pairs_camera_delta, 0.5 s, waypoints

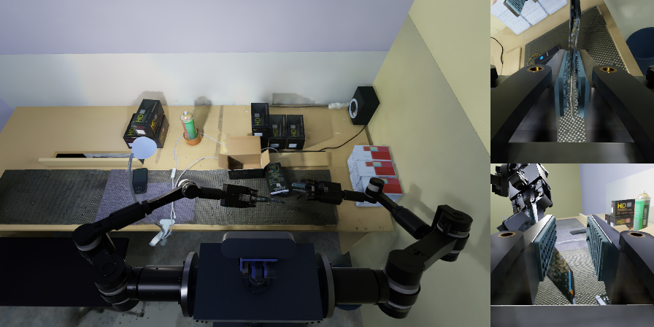R 228 111 1207, -99 -14 2, 12 -79 60, 27. L 83 161 1196, 84 16 52, -14 99 -7, 6. Camera 1300, -2 -53 -85

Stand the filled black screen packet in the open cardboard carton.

R: position x=+6 y=-16 z=+16 rotation rx=-2.9 ry=+2.6 rz=+6.6 grip=+1 | L: position x=-1 y=-9 z=+5 rotation rx=+10.7 ry=-0.6 rz=+8.8 grip=-2
